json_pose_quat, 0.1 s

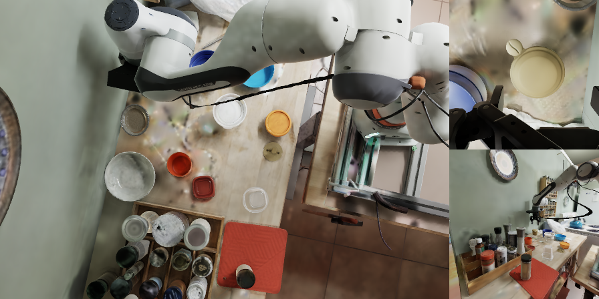R 654 50 129, 0 1 -100, 100 1 0, 88. Camera 392 327 1178, 2 -10 -99, -98 -22 0
{"arm": {"position": [0.654, 0.050, 0.129], "rotation": [0.003, -0.703, -0.711, -0.003], "gripper": 0.088}}

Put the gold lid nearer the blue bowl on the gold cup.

{"arm": {"position": [0.650, 0.048, 0.135], "rotation": [0.002, -0.706, -0.708, 0.000]}}
